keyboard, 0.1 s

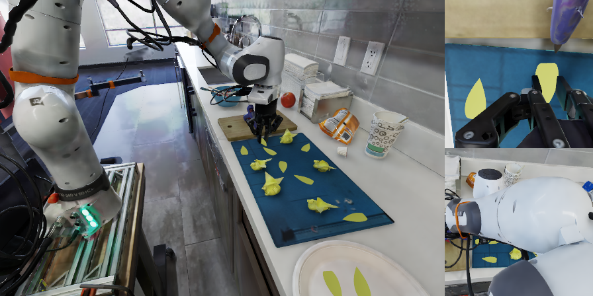R 136 430 703, -2 100 1, 97 1 24, 24. Camera 451, -2 55 83, 100 4 0

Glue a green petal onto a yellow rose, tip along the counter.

> x24
